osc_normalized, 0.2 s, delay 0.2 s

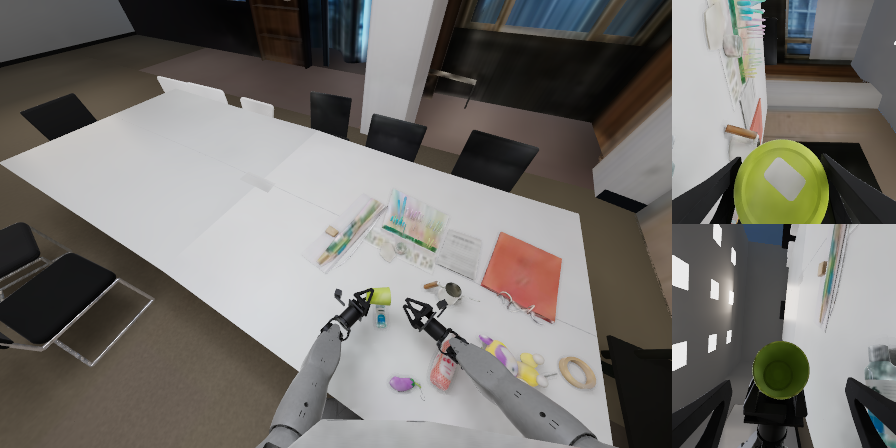R 454 -200 154, 74 68 -2, 6 -10 -99, 89. L 491 -65 154, 71 -71 0, 1 2 100, 59. Base. Camera 156 59 1007, 63 1 -78, 1 -100 -1

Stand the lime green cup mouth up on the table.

[-0.008, 0.028, 0.011, 0.046, 0.024, 0.046, -1.00, 0.015, 0.016, 0.003, 0.007, -0.007, 0.006, 0.60, 0.000, 0.000, 0.000]
